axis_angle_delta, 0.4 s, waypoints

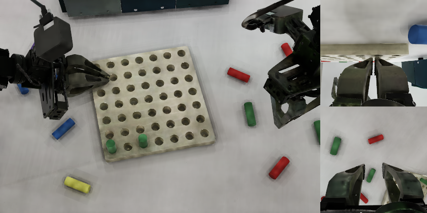R 269 -185 82, -28 17 -94, -48 83 29, 30. L 361 106 27, 17 -82 -55, 98 20 0, 2. Camera -1 5 702, 42 0 -91, 0 -100 0

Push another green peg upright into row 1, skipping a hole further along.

right position: 1.2 -4.6 -1.5; rotation: -0.69 0.40 -0.60 16.4; gripper: 3.1
left position: -0.7 0.0 -1.2; rotation: 0.72 0.69 0.00 2.3; gripper: 0.2
